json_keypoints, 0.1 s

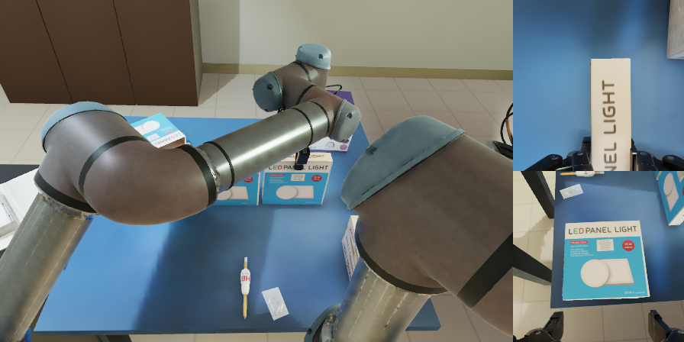R 377 -524 250, 1 31 -95, 100 -6 -1, 87. L 623 -193 169, -1 0 -100, -100 0 1, 37. Camera -116 -31 837, 72 -5 -69, -3 -100 4
{"right": {"points": [375.7, -561.0, 363.7, 324.0, -520.5, 249.9, 430.9, -527.4, 249.3]}, "left": {"points": [624.6, -193.9, 289.1, 594.3, -193.3, 169.5, 651.7, -193.5, 168.7]}}

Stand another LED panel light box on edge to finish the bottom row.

{"left": {"points": [625.3, -193.9, 285.9, 595.0, -193.3, 166.5, 651.2, -193.5, 165.4]}}
